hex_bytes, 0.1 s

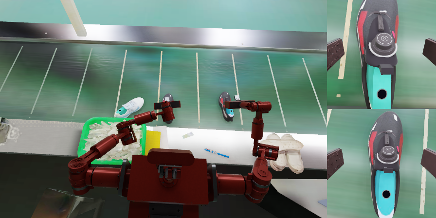R 484 1177 655, -4 83 55, 100 0 8, 94. L 53 1204 643, 9 88 46, 99 -13 5, 94. Camera 1298, 1 89 46, 100 -1 0

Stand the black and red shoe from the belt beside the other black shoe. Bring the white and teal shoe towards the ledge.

8206967C88277E780300084F79D72C7FE815855000
